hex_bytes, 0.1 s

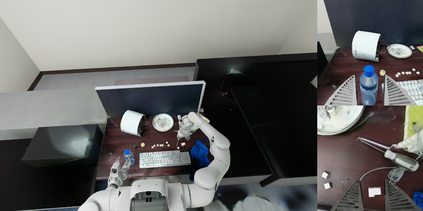R 176 1277 691, -3 99 14, 97 -1 24, 51. L -270 1083 424, 3 50 86, 100 0 -3, 60. Camera 1339, -2 76 65, 100 3 0

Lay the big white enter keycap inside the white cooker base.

78780D8198087B97EB9048008008008008008007C1
